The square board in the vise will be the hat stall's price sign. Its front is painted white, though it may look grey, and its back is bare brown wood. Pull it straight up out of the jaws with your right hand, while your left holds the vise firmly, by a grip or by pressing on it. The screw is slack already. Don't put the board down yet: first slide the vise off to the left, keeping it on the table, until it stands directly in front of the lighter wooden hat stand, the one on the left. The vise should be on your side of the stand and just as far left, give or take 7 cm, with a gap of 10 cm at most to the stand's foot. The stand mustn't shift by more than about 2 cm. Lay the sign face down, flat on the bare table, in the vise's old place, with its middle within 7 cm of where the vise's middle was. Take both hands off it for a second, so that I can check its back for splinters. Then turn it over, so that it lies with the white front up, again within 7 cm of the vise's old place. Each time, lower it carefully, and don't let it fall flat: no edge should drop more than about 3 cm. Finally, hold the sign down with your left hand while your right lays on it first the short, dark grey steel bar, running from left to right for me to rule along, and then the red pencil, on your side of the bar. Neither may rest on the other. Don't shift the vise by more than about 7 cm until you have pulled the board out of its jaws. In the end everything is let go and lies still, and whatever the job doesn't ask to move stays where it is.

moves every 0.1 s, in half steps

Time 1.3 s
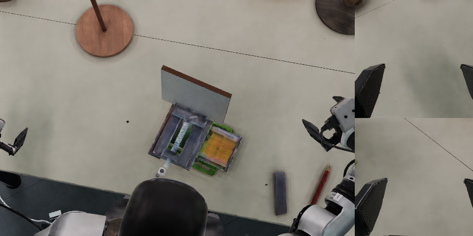C574 R576751330453552571581495558084e565726264 L407751324528557578586522453083e415728248

R498496501e500500500
R493486506506496498500e501498498
R482470511512490497500e505494495
R469458514515486496500e508492492
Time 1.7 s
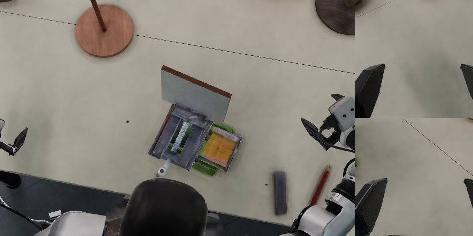C574 R574748331451550571579492560084e566725264 L407751324528557578586522453083e415728248

R453444516520480497500e510490489
R433444511519474501500e509488487
R418452503516470506500e511488485
R403458494511466512500e511486485
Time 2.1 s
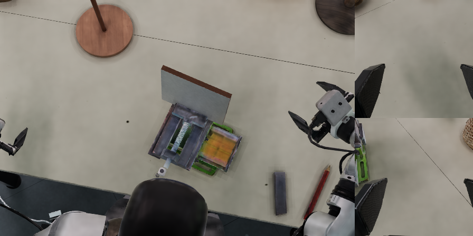C574 R563739333440543568569484571084e567723261 L407751324528557578586522453083e415728248

R392468482505464519500e511486485
R389478471498464525500e511486485
R393486462493466529500e508486483
R404494457487470530500e509488485
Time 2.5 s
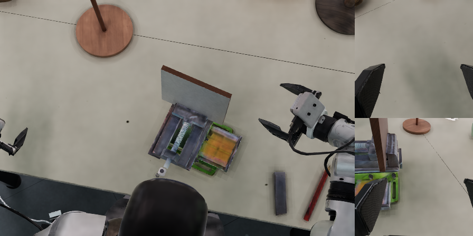C574 R544735328422535552554493584084e569720258 L407751324528557578586522453083e415728248

R419496457483476531500e507490486
R434498461483482529500e505490488
R452498467485488522500e503492489
R472496478489494515500e502496493
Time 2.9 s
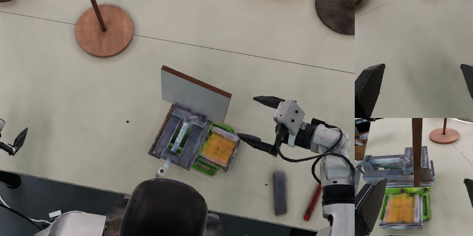C574 R533736321412527539543509590084e570719257 L407751324528557578586522453083e415728248

R488494493496498509500e501498496
R500494500
R505494505
R508490506
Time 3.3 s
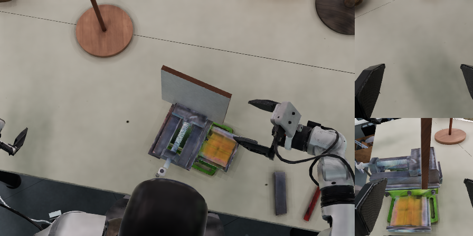C574 R531736320411526538542513590084e570718256 L407751324528557578586522453083e415728248

R506490507
R506490507
R505490505
R503492503
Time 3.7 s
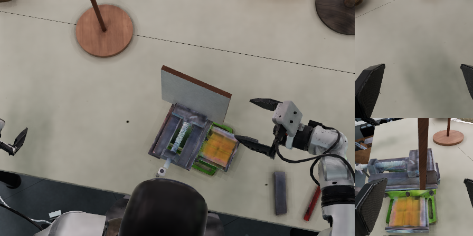C574 R532735320411525539543512590084e570718256 L407751324528557578586522453083e415728248

R502496501
hold
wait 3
L517498502499502498500
L535496501498504494500
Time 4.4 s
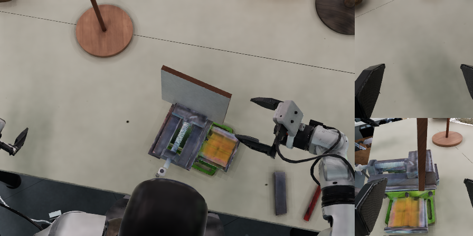C574 R532735320411525539543511590084e570718256 L408751324528557577586522453083e415728248

L580488504496508486500
L614484508495510481500
R500500500500500500492 L640482507492512477500
R500500500500500500492 L650484507492514475500
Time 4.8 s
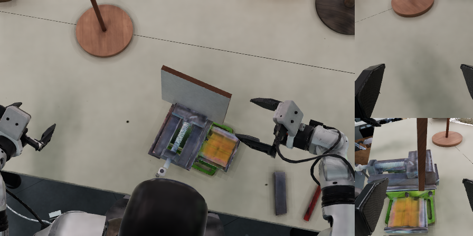C574 R532735320411525539543511590079e570718256 L427748326538555574585511448083e416730250

R500500500500500500489 L651488500490514476500
R500500500500500500493 L650490496488516476500
R500500500500500500490 L650496488486514479495
R500500500500500500492 L648502482487514483495
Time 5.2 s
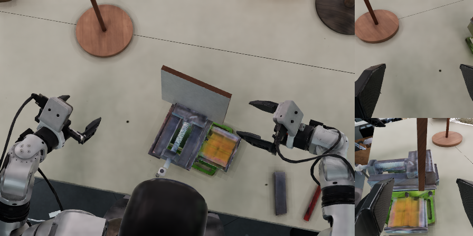C574 R532735320411525539543511590066e570718256 L453743328552549570581497442080e419737262

R500500500500500500490 L650508472487514489484e558548595
R500500500500500500493 L648512466486514493486e540518576
R500500500500500500492 L654514456486516493479
R500500500500500500495 L656510458487514489485
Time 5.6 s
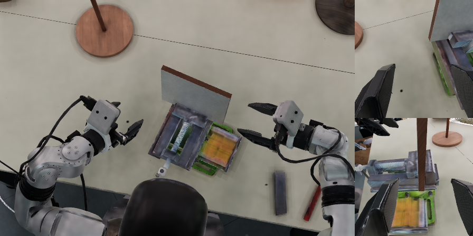C574 R532735320412525539543511590056e570718256 L477743325558548566578491439057e427742276

R500500500500500500495 L652506459489512488480e542498568
L646506458491512490487e565506568
L611510465492508494489
L578508474495506497494
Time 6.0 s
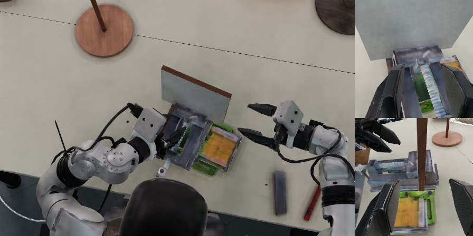C574 R532735320412525539543511590052e570718256 L500743319564547561574482435039e437744286

L536508489
L519502493
L508500498
L508498498
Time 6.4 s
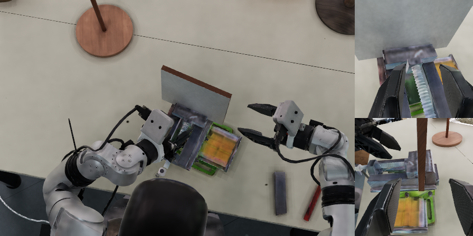C574 R532735320412525539543511590052e570718256 L502744318564548560574482436037e439744287

L508496498
L507496496
L507498496
L503498497
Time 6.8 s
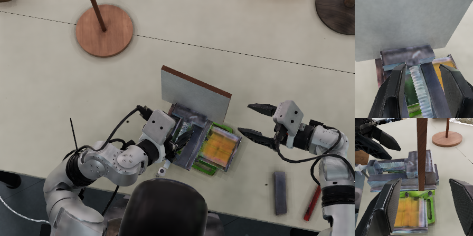C574 R532735320412525539543511590052e570718256 L503744318565548560574482435037e440744287

hold
hold
hold
R487500505 L502508499499500502500
R473498509 L501518498497500505500
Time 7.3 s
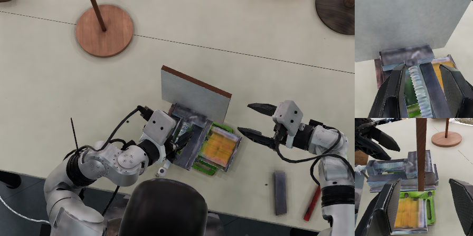C574 R532735321412525540544511589052e570719257 L503744318564548559573483434037e440744287

R450502515 L501534498494498508500
R433506519 L501546496490498509500
R435512521499496498492 L501546496488498509500
R445516520499496498492 L499540498490498509500
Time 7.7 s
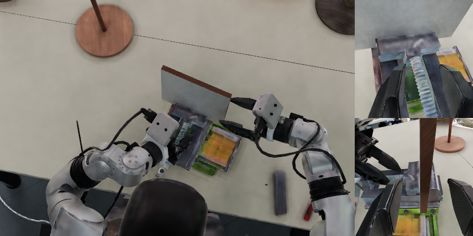C574 R522735325411524539543511590047e569720260 L504750317561554558575483436037e441746286

R466514513499498498463 L499524498493500506476
R481510507498500499467 L499514498497500503476
R492506502499500496468 L501506498498500501474
R491502498499498498484 L501506498498502501481
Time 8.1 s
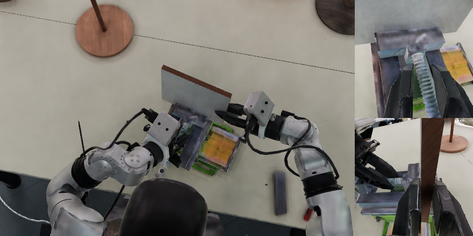C574 R519737326411525539543512590011e568721262 L503752318560556558576484437020e441746285

R494502502499498498490 L501506496498502501481
R494502502499498498490 L501506496498502501481
R494502502499498498490 L501506496
R494502502 L501506496
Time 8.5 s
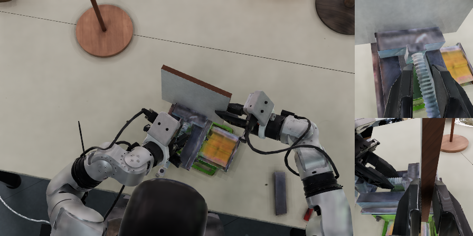C574 R519737326411525538542511590011e568721262 L503752318560556558576484437020e441746285

R494502502 L501506498
R494502502 L501506498
R494502502 L501506496
R494502502 L501506496
R494502502 L501506498
R494502502 L501506498
R494502502 L501506496
R494502502 L501506496
R494502502 L501506498
R494490502 L501506498
R495478503 L501506496
R495450505 L501506496
R494424508 L501506496
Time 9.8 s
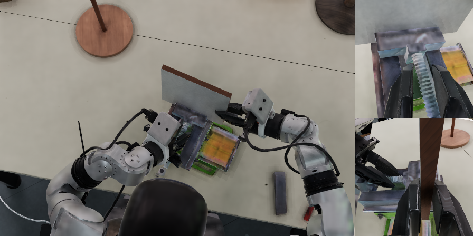C574 R519737326413531537543515589012e568720263 L503752318560556558576483437020e441746285

R494412508506500507490 L501506498
R495400512515498511490 L501506496
R493402512522498513490 L501506496
R493406514526496514490 L499506496
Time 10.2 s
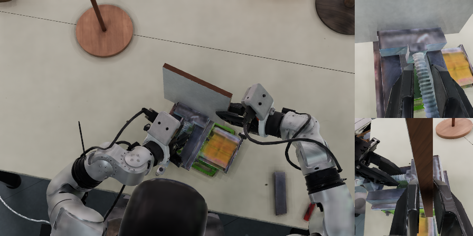C574 R519736325414537536546522586014e568717264 L504752318560555558576482437019e441746285

R491406515530496513490 L499506496
R491406515532494512490 L497506497
R491406513532494512490 L497506497
R491406515532496512490 L497506497
R491406515532494512490 L497506497
R491406515533494514490 L497506497
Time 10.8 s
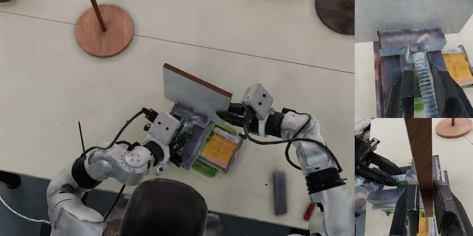C574 R519736325414537536546522586014e568717264 L504752318560555558576482437018e441746285

R491406515533494514490 L497506497
R491406515533494514490 L497506497
R490418511532496512490 L497506497
R492430508534496512490 L497506497
R493452504534498512490 L497506497
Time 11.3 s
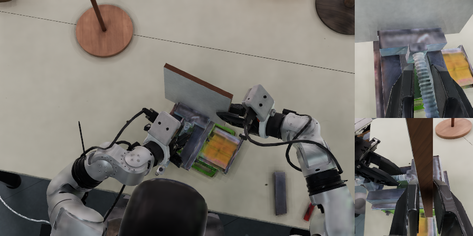C574 R520736325414535537546521586014e568717263 L504752318561555557576482437018e441746285

R492474502532498512490 L497506497
R492484502529500507490 L498504499
R494498502523502502490 L496504499
R494502500516504500490 L497504497
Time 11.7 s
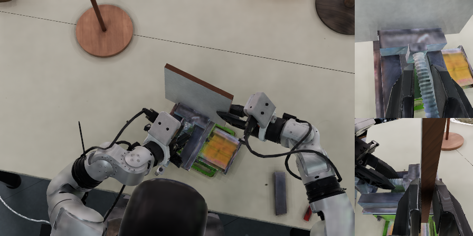C574 R520736325414527543547510588011e569720260 L504752318561555557575482437018e441746285

R494506500510504499490 L497504497
R494504500 L498504499
R496504499 L498504499
R498504499 L498504499
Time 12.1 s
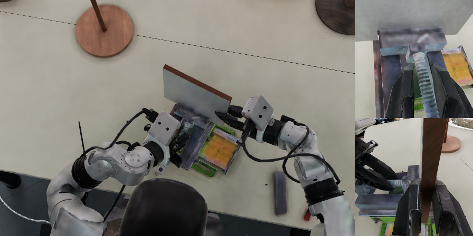C574 R519736325414526545548507588011e569720259 L504752318561555557576482437018e441746285

L498504499
L498504499
L498504499
L498504499
L498504499
R499500498502498499490 L498504499
R499498498504498499490 L498504499
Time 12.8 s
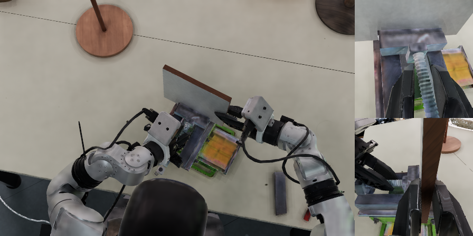C574 R519736325414525545548506588011e569721259 L504752318561555557576482437018e441746285

R499494496505498497490 L498504499
R499488496507498496490 L498504499
R499480496507498496490 L498504499
R501472498506500498490 L498504499
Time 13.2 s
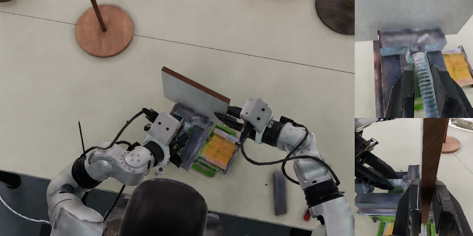C574 R519736324415527545548503588011e569720259 L504752318561555557576482437018e441746285

R501464498506500498490 L498504499
R498456499506498500490 L498504499
R496444501507498502490 L498504499
R498438501507498502490 L498504499
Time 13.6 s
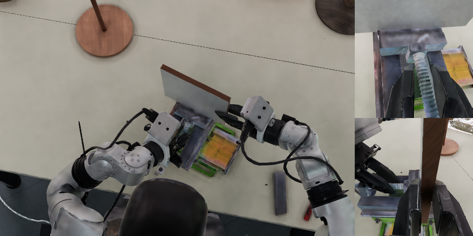C574 R519730324415528546548501588011e570717258 L504752318561555557576482437018e441746285

R498444501505498503490 L498504499
R498452499 L498504499
R498466499 L498504499
R500476500 L498504499
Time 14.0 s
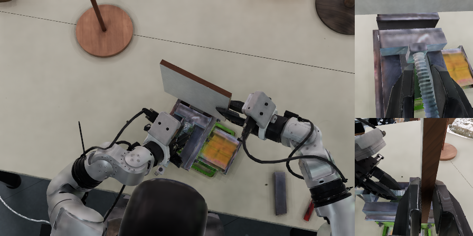C574 R518726324415527546548501588011e570715259 L504752318561555557576482437018e441746285

R500480500 L498504499
R501482502507500502490 L498504499
R501482502507500502490 L498504499
R500482500507498502490 L498504499
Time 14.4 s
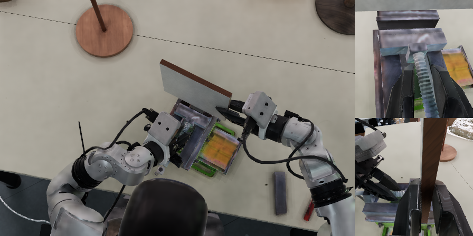C574 R518725324415527546548501588011e570715258 L504752318561555557576482437018e441746285

R500486500 L498504499
R501490502 L498504499
R501494502 L498504499
L498504499
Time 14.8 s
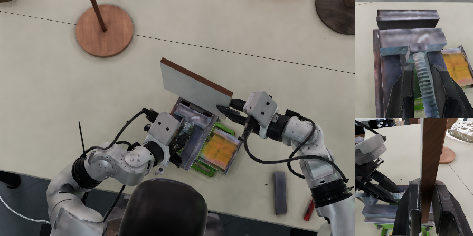C574 R519723324415525546548500588011e570714259 L504752318561555557576482437018e441746285

L498504499
L498504499
L494504500
L488502501
L475500507
L463498510
L445498518
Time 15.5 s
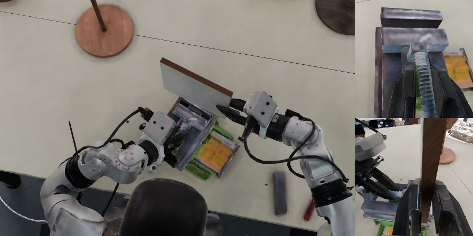C574 R519723324415525546547499588011e570714259 L501752317563556554573480435015e437745284

L432496526502496506485
L422496535503494510486
L415496540503494510488
L409496548503490510488
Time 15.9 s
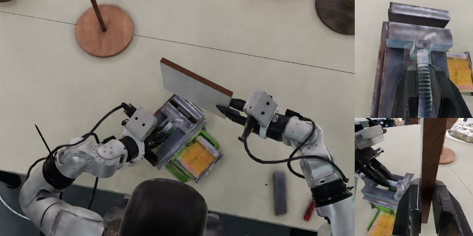C574 R519723324415525546547499588011e570714259 L491752318565558548569480431013e428740281

L404494554505486511488
L402494559505484513490
L398494561508484514490
R502502499501500498490 L394494562508484514490e459458476
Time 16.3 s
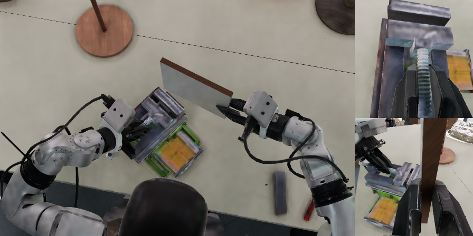C574 R519723324415525546547499588011e570715258 L480753321565561545568479430013e421735277

L390494563510482514490e460454473
R508520498527496476490 L390494563511482512490
R514538496551494458490 L390492563511482510490
R517552495567490446490 L386492563511482512490
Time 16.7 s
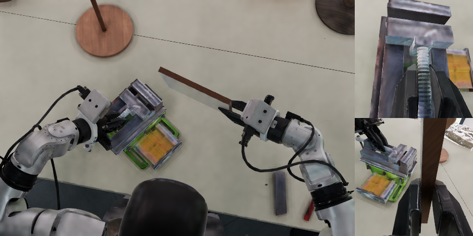C574 R520727324418529549543477587011e571716257 L467753326565562544568478430013e416729273

R515552494570488443490 L384492563512482513490
R515550496570486443490 L384492563512482513490
R515554496570484443490 L384492561512482513490
R513556495568476443490 L383494559512484513490
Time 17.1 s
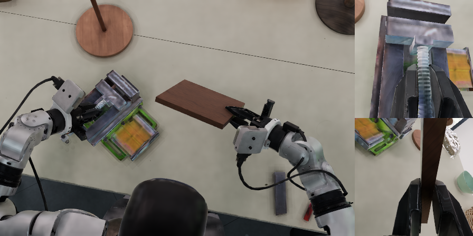C574 R523735323424534555520431570011e571719254 L454753331565562544569478431013e413723271

R509560494564468444490 L385492559512484513490
R511562493562464445490 L386494556512484513490
R513564493558462446490 L388494554512486513490
R513562493557464448490 L389494549510486514490
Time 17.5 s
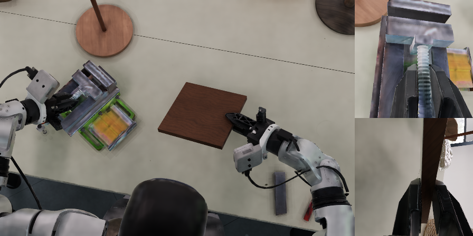C574 R524746321423538552481410538011e569723257 L441753337564562546569479431013e412720272

R511560493553464451490 L388494547510486514490
R507556496535472468490 L398494543508486514490
R507560496514480484490 L408496536508488514490
R505542497503488497490 L426496527508488514490
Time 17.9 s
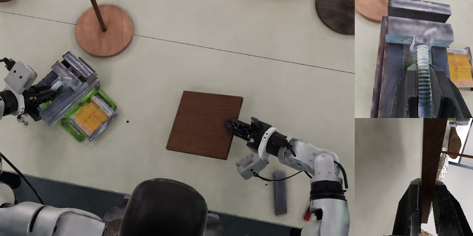C574 R525755321422541546461409515011e566727260 L430753342563562547570481432013e413718277

R503530497500492500490 L441496521505490513490
R501516498 L455496516505490513490
R498508499 L460496514505488511490
R498504499 L464496513505488513490
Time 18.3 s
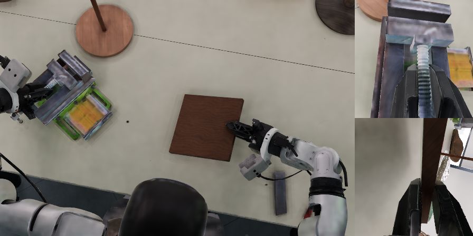C574 R526758320421542544460410514011e565727262 L427753343563562547570481431013e414718279

R494502500 L464496513505488513490
R494500500 L464496513505486513490
R494500500 L464496513505486513490
R496500499 L466496513505488511490
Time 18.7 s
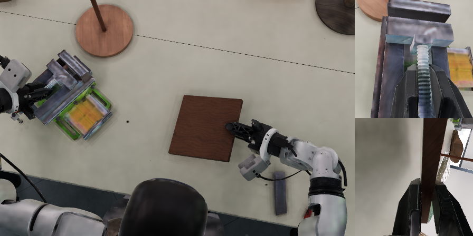C574 R526758320421542544460409514011e565727262 L427753343563562547570481431013e414718279

L466494513505488511490
L464496513505486511490
L466496513505486511490
L466496513505488511490
R500508500 L470496512505490511507
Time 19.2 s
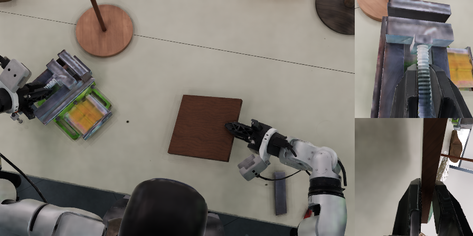C574 R525758320420541544461409514011e565727262 L427753343563562547570481431013e414718279

R500516500 L473496509504490509500
R502532499 L479494507502494506516
R506546498 L486492504501498502516
R504538499499502496514 L493458498502500499515
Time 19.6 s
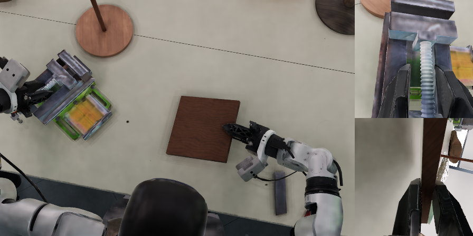C574 R525762320420540544462408513012e564729263 L426753342562563546571480432028e414717279

R506528498 L498426494504502501508
R508522498497500490507 L534420495499500496500
R507526496494498483500 L574424499497502490500
R509530496492500477508 L610458501491500488500
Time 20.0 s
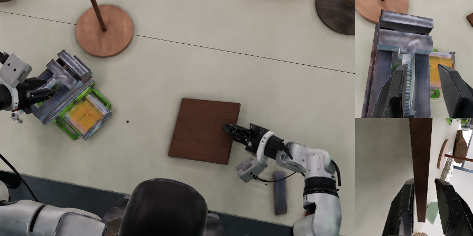C574 R526765320422544544458411515023e564729263 L432744340563565543571475434033e413713278

R507528496492500477509 L629480502487498489500
R505524497494500477515 L643492500482500488500
R507528496492500475510 L641504494477498490500
R512526497494500477511 L637510494477498491500
